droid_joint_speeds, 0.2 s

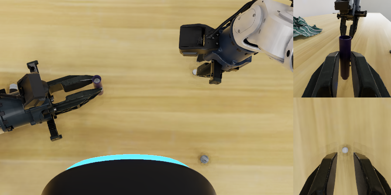R joints -72 -48 99 16 50 21 41, 304 -89 31, 2 37 -93, 100 -7 -1, 19. L joints -9 35 -35 34 -43 -35 -63, 256 69 70, 33 -95 1, -95 -33 1, 13. Camera 0 1 842, 30 -1 -95, 1 -100 1

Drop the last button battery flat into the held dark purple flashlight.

[0.08, 0.09, 0.00, 0.12, -0.03, -0.06, -0.02, 0.76, 0.00, 0.00, 0.00, 0.00, 0.00, 0.00, 0.00, 1.00]
